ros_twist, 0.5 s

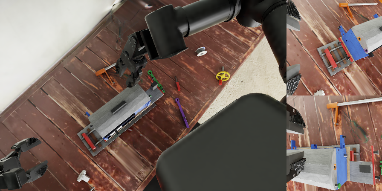R 417 -105 238, 13 35 -93, -98 21 -6, 37. L 456 310 207, 2 -53 -85, -79 51 -34, 69. Camera 180 48 953, 18 -20 -96, -75 -66 0

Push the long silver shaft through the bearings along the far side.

right_twist: {linear: {x: 0.081, y: -0.077, z: -0.002}, angular: {x: -0.22, y: -0.04, z: -0.08}}
right_gripper: {position: 0.038}
left_twist: {linear: {x: 0.000, y: 0.000, z: 0.000}, angular: {x: 0.00, y: 0.00, z: 0.00}}
left_gripper: {position: 0.070}
